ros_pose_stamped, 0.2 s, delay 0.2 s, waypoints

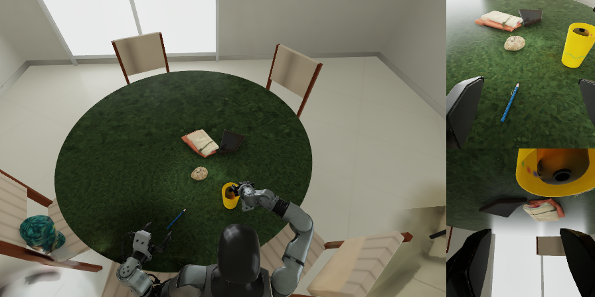R 385 -1 191, 69 22 -69, -31 95 -1, 56. L 152 292 220, 92 -30 -27, -31 -95 2, 82. Camera -93 56 1030, 63 3 -78, 8 -100 2
right_pose: {position: {x: 0.3854, y: -0.0011, z: 0.1911}, orientation: {x: -0.145, y: 0.908, z: 0.057, w: 0.389}}
right_gripper: {position: 0.0556}
left_pose: {position: {x: 0.1521, y: 0.2924, z: 0.2199}, orientation: {x: 0.787, y: -0.118, z: 0.598, w: 0.100}}
left_gripper: {position: 0.0817}

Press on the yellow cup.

right_pose: {position: {x: 0.3766, y: -0.0562, z: 0.2000}, orientation: {x: -0.151, y: 0.910, z: 0.066, w: 0.381}}
right_gripper: {position: 0.0553}
left_pose: {position: {x: 0.1521, y: 0.2924, z: 0.2200}, orientation: {x: 0.787, y: -0.118, z: 0.598, w: 0.100}}
left_gripper: {position: 0.0818}
